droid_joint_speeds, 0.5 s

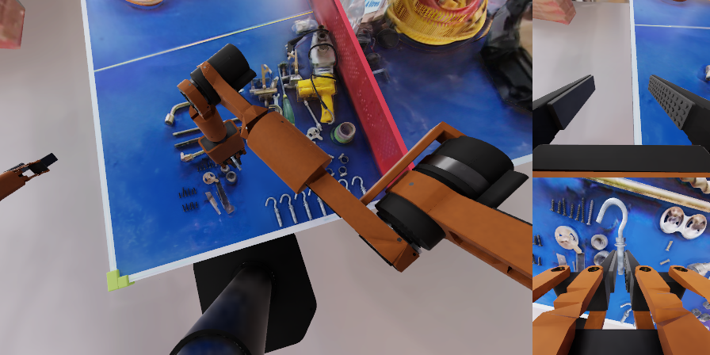R joints 129 -97 -120 -48 14 84 8, 406 -107 58, 1 1 -100, 32 -95 0, 9. L joints -79 -90 104 -101 16 46 -21, 534 384 147, 71 0 -71, 2 -100 2, 72. Torso joints 120. Base. Camera 194 -172 651, 23 -1 -97, -28 -96 -5

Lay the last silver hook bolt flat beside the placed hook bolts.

[-0.68, 0.15, 0.02, -0.87, -0.22, 0.19, 0.55, 0.92, 0.00, 0.00, 0.00, 0.00, 0.00, 0.00, 0.00, 0.01, 0.000, 0.000, 0.000, 0.000]
